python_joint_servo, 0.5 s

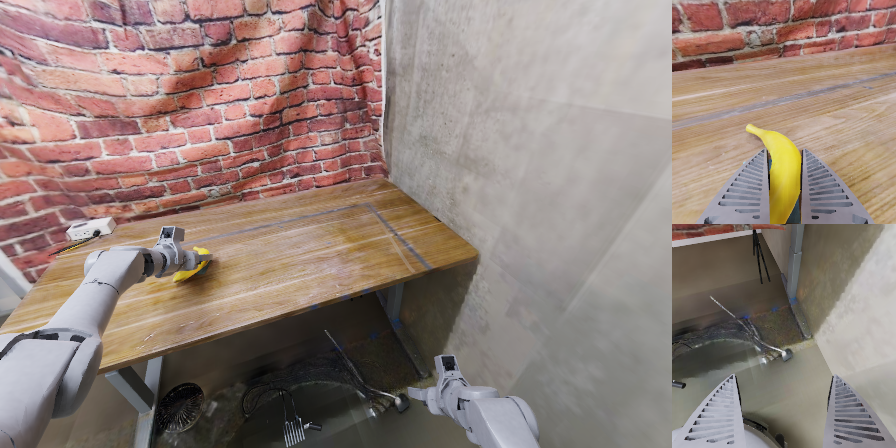R joints -68 -1 -1 -101 0 -53 -1, 439 -232 -212, 50 -1 -86, 1 -100 2, 119. L joints 17 34 5 -49 -18 32 -22, 769 509 33, 79 0 -62, 0 -100 0, 43. Base. Camera 49 23 643, 83 2 -56, 1 -100 -3
right.servo_j([-1.181, -0.012, -0.015, -1.770, -0.005, -0.931, -0.013])
right.gripper.move(0.119)
left.servo_j([0.292, 0.595, 0.083, -0.854, -0.310, 0.554, -0.379])
left.gripper.move(0.043)
base.move(0.000, 0.000, 0.000)

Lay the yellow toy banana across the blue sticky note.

right.gripper.move(0.120)
left.servo_j([0.248, 0.581, 0.104, -0.758, -0.294, 0.497, -0.399])
left.gripper.move(0.069)
